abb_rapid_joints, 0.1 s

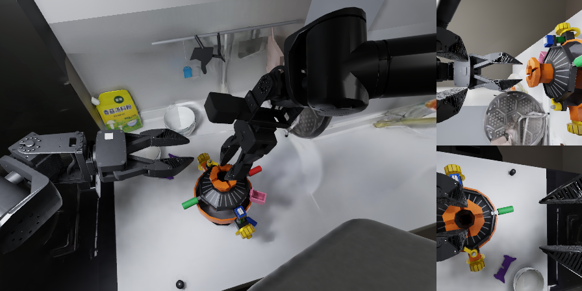R joints -134 -33 120 -110 -88 42 35, 410 -10 247, -1 42 -91, 100 0 -1, 34. L joints -135 65 -141 -111 -91 8 50, 418 73 355, 0 -97 -26, 100 0 0, 40. Camera 143 81 766, 54 -15 -83, -26 -97 0
T_ROB_R: MoveAbsJ [-134.4,-32.5,119.7,-109.9,-87.7,42.1,35.0], vmax, fine, tool0;
T_ROB_R: g_MoveTo 33.6;
T_ROB_L: MoveAbsJ [-135.0,65.2,-141.3,-111.3,-90.6,8.2,49.5], vmax, fine, tool0;
T_ROB_L: g_MoveTo 39.8;

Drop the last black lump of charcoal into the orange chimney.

T_ROB_R: MoveAbsJ [-137.4,-32.4,118.5,-108.6,-88.6,43.8,38.1], vmax, fine, tool0;
T_ROB_R: g_MoveTo 33.7;
T_ROB_L: g_MoveTo 39.9;
